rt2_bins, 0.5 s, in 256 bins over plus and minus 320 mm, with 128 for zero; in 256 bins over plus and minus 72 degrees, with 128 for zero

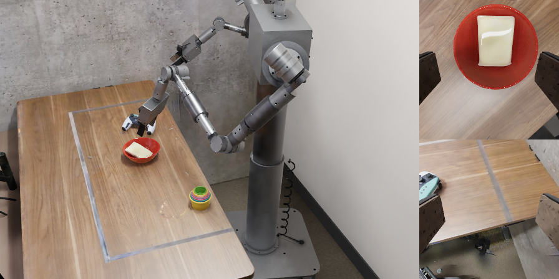R 430 -456 233, 77 -3 -64, -2 -100 2, 78. L 562 47 177, 33 -18 -93, -50 -87 0, 78. Base. Camera 451 1744 1267, -8 -82 -56, -100 9 0

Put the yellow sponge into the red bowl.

1 128 128 128 128 128 128 0 128 128 128 128 128 128 0 128 128 128
